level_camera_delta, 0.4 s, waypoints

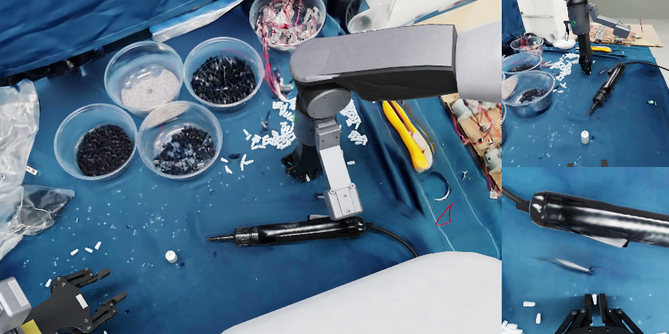R 97 840 297, 3 99 -12, -97 0 -25, 9. L -205 757 96, 69 50 52, 60 0 -80, 35. Camera 850, 0 94 35, 100 0 0

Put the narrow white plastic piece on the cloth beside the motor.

R500502500500500500491 L500500500500500500501
